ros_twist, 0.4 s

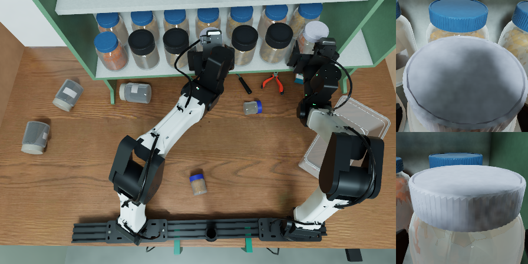R 553 -320 265, 99 -11 0, -11 -99 1, 92. L 536 1 277, 95 0 -32, 2 -100 4, 91. Camera 22 34 916, 35 1 -94, -1 -100 -2

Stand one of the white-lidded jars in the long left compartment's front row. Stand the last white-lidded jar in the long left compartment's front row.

right_twist: {linear: {x: -0.118, y: 0.003, z: 0.056}, angular: {x: 0.00, y: -0.01, z: 0.02}}
right_gripper: {position: 0.092}
left_twist: {linear: {x: -0.115, y: -0.001, z: 0.050}, angular: {x: 0.01, y: 0.00, z: 0.01}}
left_gripper: {position: 0.092}
